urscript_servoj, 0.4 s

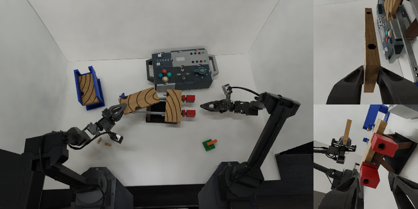R joints -22 46 25 -105 -94 87, 347 -208 109, 8 100 0, 36 -3 -93, 42. L joints 9 7 66 60 -78 83, 320 168 213, 66 -74 -6, 6 13 -99, 16. Camera -20 32 1017, 39 -1 -92, -4 -100 -1
servoj([-0.3789, 0.7969, 0.4429, -1.8366, -1.6446, 1.5122]) # right
rq_move(96) # right
servoj([0.1517, 0.1235, 1.1564, 1.0493, -1.3658, 1.4412]) # left
rq_move(195) # left

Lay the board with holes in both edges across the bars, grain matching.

servoj([-0.3576, 0.5739, 0.5018, -1.8293, -1.6811, 1.7657]) # right
servoj([0.0093, 0.1635, 1.0774, 1.1068, -1.3881, 1.3337]) # left
rq_move(255) # left
